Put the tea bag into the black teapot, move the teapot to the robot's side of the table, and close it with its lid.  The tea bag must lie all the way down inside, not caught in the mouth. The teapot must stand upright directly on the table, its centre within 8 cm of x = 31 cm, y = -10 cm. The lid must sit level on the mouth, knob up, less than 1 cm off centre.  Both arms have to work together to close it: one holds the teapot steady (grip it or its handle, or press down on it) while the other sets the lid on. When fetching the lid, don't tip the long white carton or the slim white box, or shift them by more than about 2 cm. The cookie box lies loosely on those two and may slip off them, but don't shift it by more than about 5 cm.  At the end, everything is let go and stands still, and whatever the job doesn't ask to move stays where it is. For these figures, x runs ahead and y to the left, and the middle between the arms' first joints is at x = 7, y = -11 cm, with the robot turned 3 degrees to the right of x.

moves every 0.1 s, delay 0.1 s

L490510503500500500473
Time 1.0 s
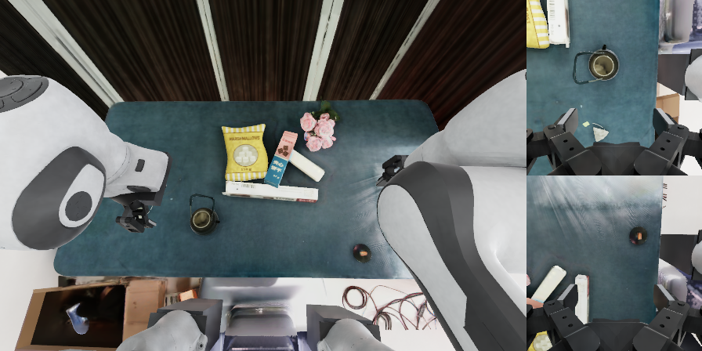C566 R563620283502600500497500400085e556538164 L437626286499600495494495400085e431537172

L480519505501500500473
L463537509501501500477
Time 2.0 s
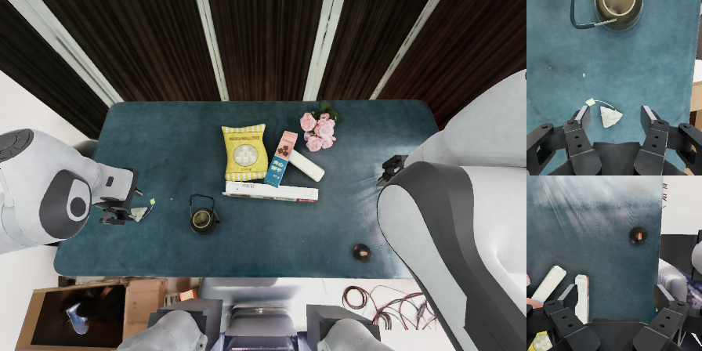C566 R563620283502600500497500400085e556538164 L402659295501600501494501400058e428530201

L451552516
L467537513
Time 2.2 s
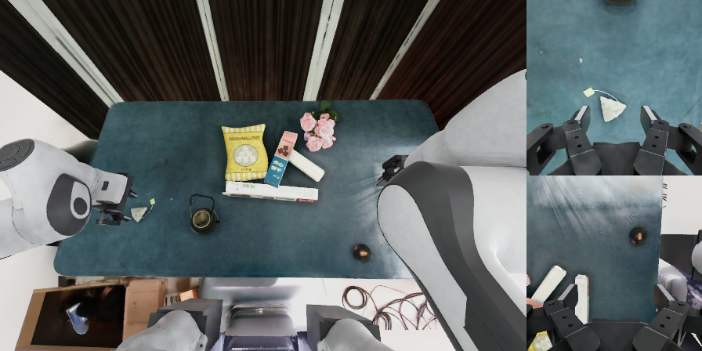C566 R563620283502600500497500400085e556538164 L396665296501600501494501400058e426529209

L478525510
L488514508
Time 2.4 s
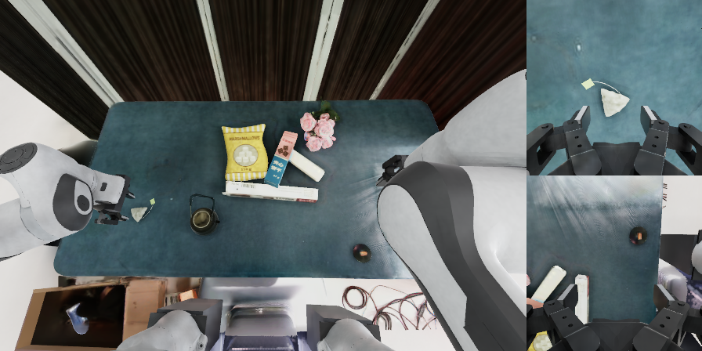C566 R563620283502600500497500400085e556538164 L391670297500600501494501400058e425530216

L493508505
L495505504
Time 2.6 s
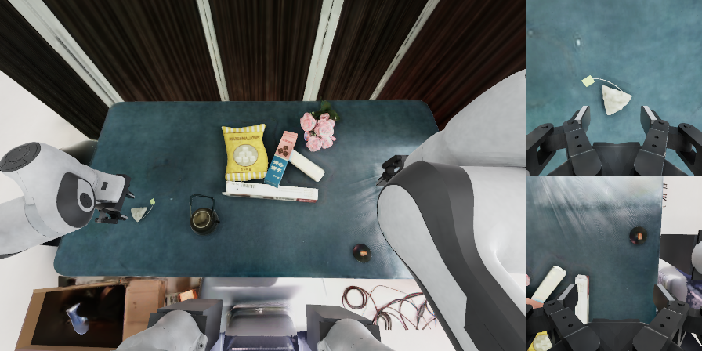C566 R563620283502600500497500400085e556538164 L390671298500600500493500400058e425530220

L496504502
L496505502
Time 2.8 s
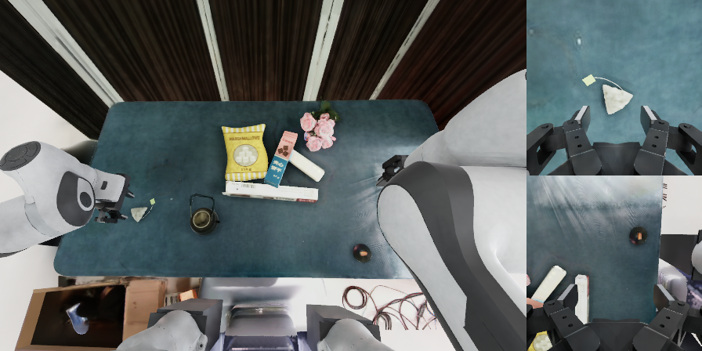C566 R563620283502600500497500400085e556538164 L390671299500600500493500400058e425530220

L497505501
L497505501
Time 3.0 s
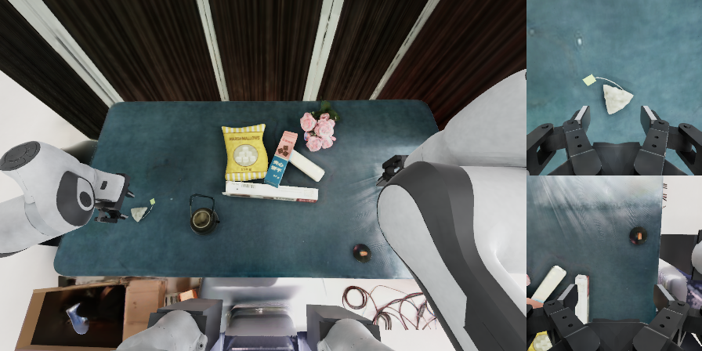C566 R563620283502600500497500400085e556538164 L390672299500600500493500400058e425531220

L497504501
L498503501
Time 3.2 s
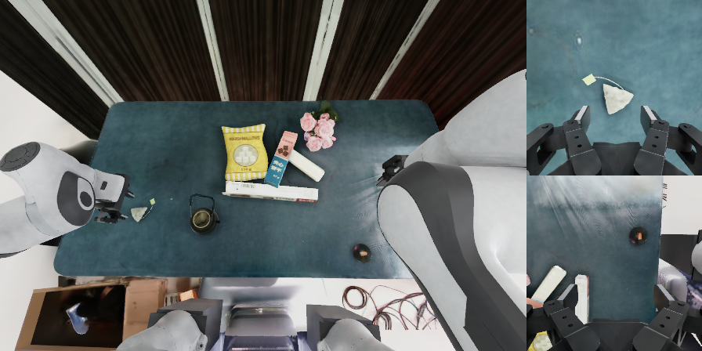C566 R563620283502600500497500400085e556538164 L389672299500600500493500400058e424531221

hold
hold
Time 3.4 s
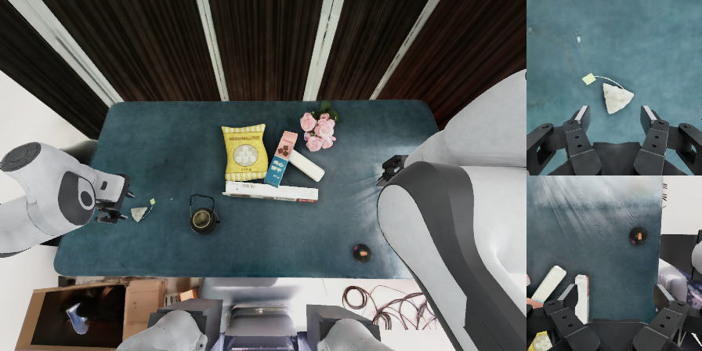C566 R563620283502600500497500400085e556538164 L389673299500600500493500400058e424531222

hold
hold
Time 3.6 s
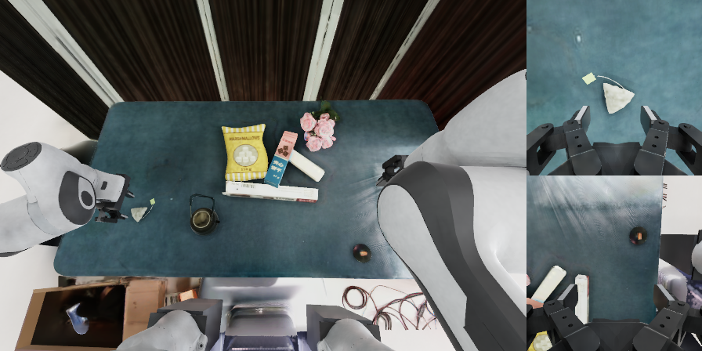C566 R563620283502600500497500400085e556538164 L389673299500600500493500400058e424531222

hold
L499506498
L497514496500501500500
L496529495
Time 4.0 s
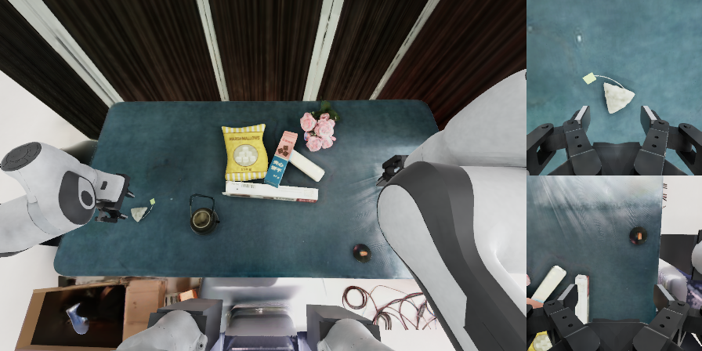C566 R563620283502600500497500400085e556538164 L388673299500600500493500400058e424531223

L497542494
L498548494
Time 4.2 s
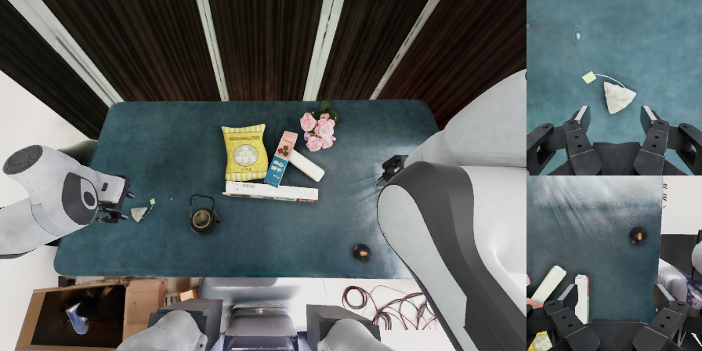C566 R563620283502600500497500400085e556538164 L388676299500600501492501400058e424532226

L500549495
L502539497
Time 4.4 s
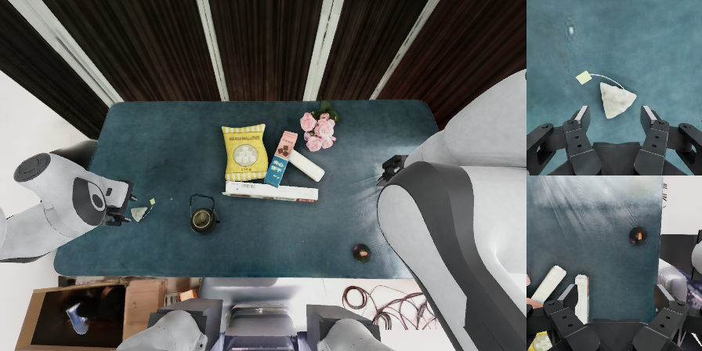C566 R563620283502600500497500400085e556538164 L387685298500600501493501400058e423534234

L503529500
L501516502
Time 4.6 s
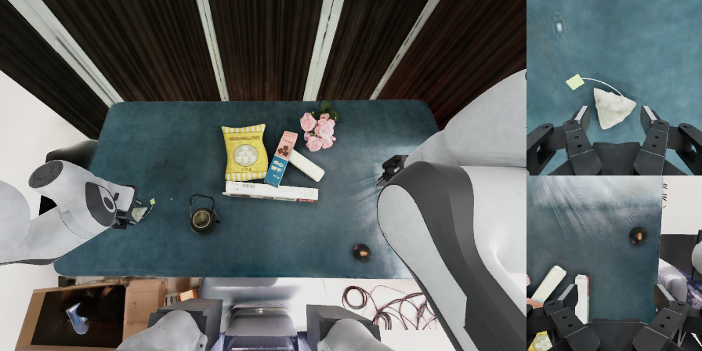C566 R563620283502600500497500400085e556538164 L387689297500600500492500400058e423536239

L500507504
L500502504
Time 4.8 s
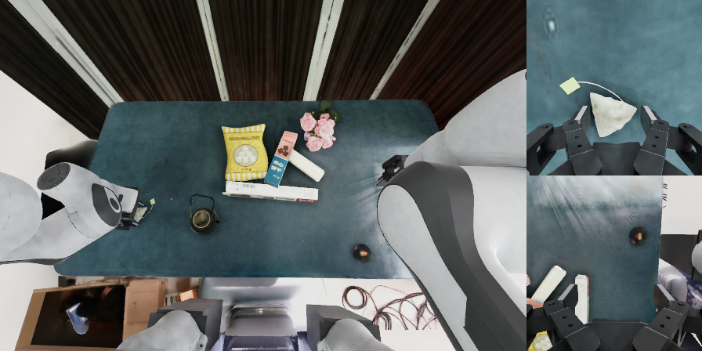C566 R563620283502600500497500400085e556538164 L387692297500600499492499400058e423538242

L501500503
L502500502
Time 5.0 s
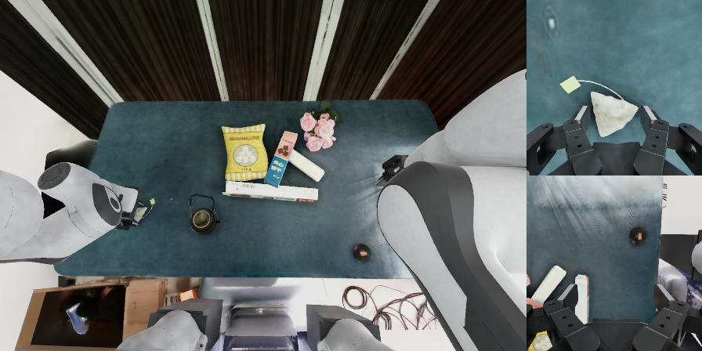C566 R563620283502600500497500400085e556538164 L387692297500600499492499400058e423538242

L502500501
L502500501500500500474
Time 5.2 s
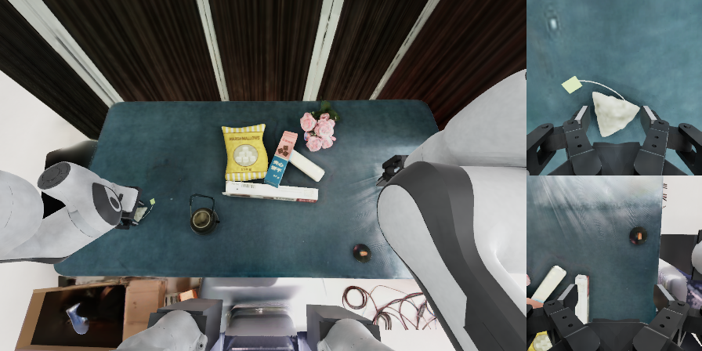C566 R563620283502600500497500400085e556538164 L387692298500600500492500400058e423538242

L501500500500500500474
L501500500500500500478
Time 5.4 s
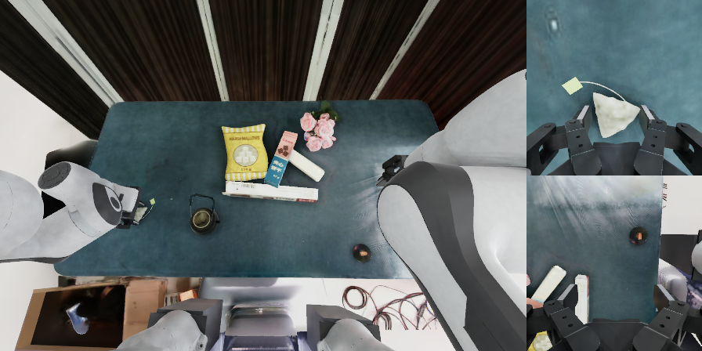C566 R563620283502600500497500400085e556538164 L387692298500600500492500400045e422538242

L500500500500500500487
hold
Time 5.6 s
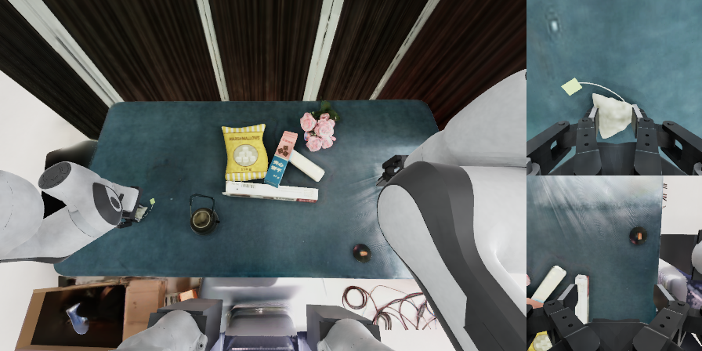C566 R563620283502600500497500400085e556538164 L388692298500600500492500400034e422538242

hold
hold
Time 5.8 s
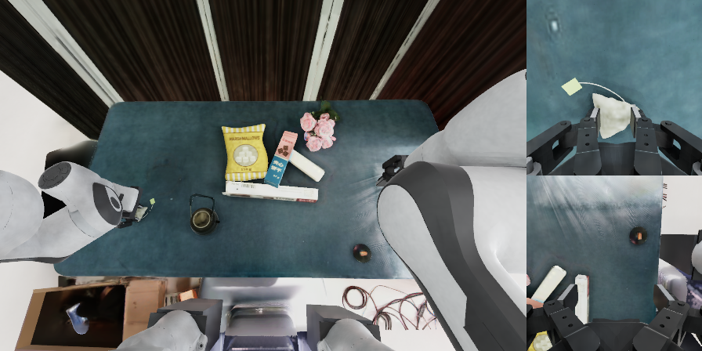C566 R563620283502600500497500400085e556538164 L387692298500600500492500400032e422538242

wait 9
L504491499
L507481499
L520467497
L533455494
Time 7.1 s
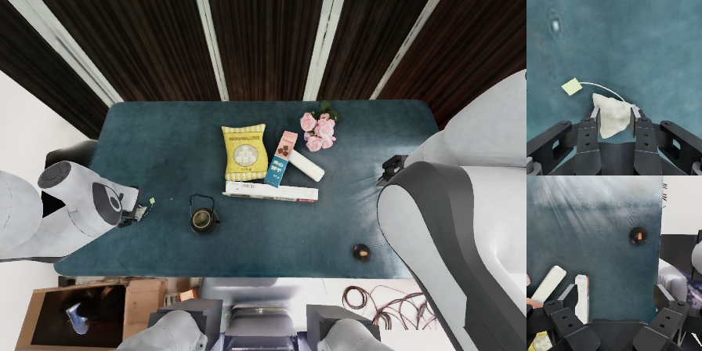C566 R563620283502600500497500400085e556538164 L387690299499600500491500400032e423537240

L554449488
L569448483
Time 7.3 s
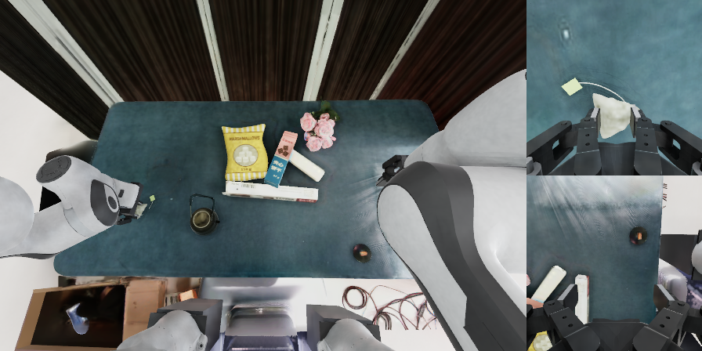C566 R563620283502600500497500400085e556538164 L392684300498600500490500400032e425534233

L580457478
L585466475
